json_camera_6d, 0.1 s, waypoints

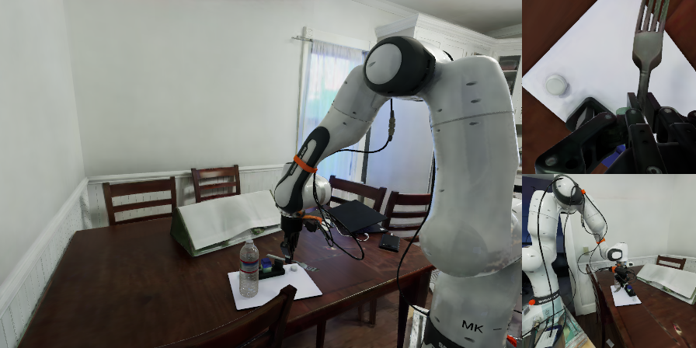R 100 301 892, -3 98 20, -45 17 -88, 12. Camera 589, 2 -98 -21
{"arm": {"position": [0.100, 0.301, 0.892], "rotation": [0.895, 0.111, -0.432, -0.445, 0.167, -0.880], "gripper": 0.012}}

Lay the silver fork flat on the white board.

{"arm": {"position": [0.086, 0.328, 0.886], "rotation": [0.958, 0.076, -0.276, -0.285, 0.196, -0.938], "gripper": 0.000}}
